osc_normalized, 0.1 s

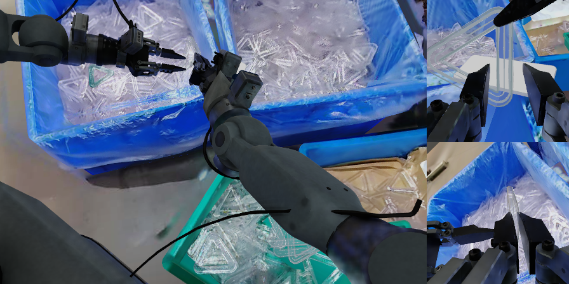R 530 100 548, 54 76 -37, 55 -64 -53, 6. L 506 133 521, 60 -73 -33, -79 -61 -7, 29. Camera 159 -218 1208, 31 23 -92, 59 -80 0

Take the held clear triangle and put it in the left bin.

[0.000, 0.000, 0.000, 0.000, 0.000, 0.000, 1.00, 0.012, -0.015, -0.007, 0.000, 0.000, 0.000, 0.41]
